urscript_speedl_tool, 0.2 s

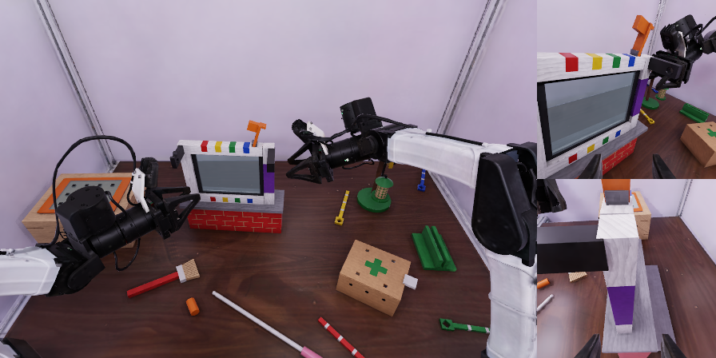R 51 443 578, -91 41 12, 11 -4 99, 47. L -170 430 468, 75 1 66, 65 -17 -74, 38. Camera 663, -1 64 77, 100 1 0

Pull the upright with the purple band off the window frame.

speedl(in_tool([-0.003, -0.002, 0.002, 0.00, 0.00, 0.00]), a=5) # right
rq_move(129) # right
speedl(in_tool([-0.029, -0.022, -0.035, -0.06, -0.07, 0.15]), a=5) # left
rq_move(149) # left
